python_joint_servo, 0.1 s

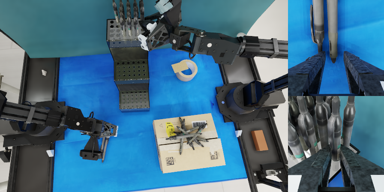R joints -14 -7 8 -62 38 68, 229 -20 361, 71 62 -34, 66 -75 0, 8. L joints -14 4 45 -2 41 89, -69 200 19, -2 0 -100, 21 98 0, 22. Camera -146 18 779, 29 -3 -96, -11 -99 0
right.servo_j([-0.241, -0.125, 0.141, -1.079, 0.671, 1.184])
right.gripper.move(0.008)
left.servo_j([-0.248, 0.064, 0.787, -0.029, 0.710, 1.560])
left.gripper.move(0.022)

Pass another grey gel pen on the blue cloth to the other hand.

right.servo_j([-0.241, -0.125, 0.141, -1.079, 0.671, 1.185])
right.gripper.move(0.000)
left.servo_j([-0.249, 0.064, 0.787, -0.029, 0.711, 1.551])
left.gripper.move(0.023)
